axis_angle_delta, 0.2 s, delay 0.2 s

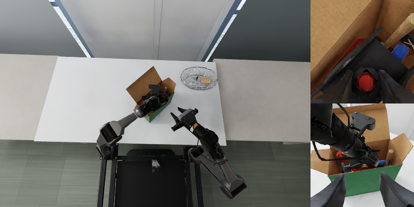R 207 -127 371, 67 56 -49, 64 -77 -1, 43. L 352 -16 209, 50 -6 -87, -10 -100 1, 34. Camera 0 0 1108, 32 -2 -95, 3 -100 3

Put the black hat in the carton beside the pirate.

right position: 0.0 0.0 0.0; rotation: 0.48 -0.70 0.52 0.1; gripper: 4.4
left position: 0.6 0.1 0.6; rotation: -0.73 -0.61 0.31 1.7; gripper: 4.6
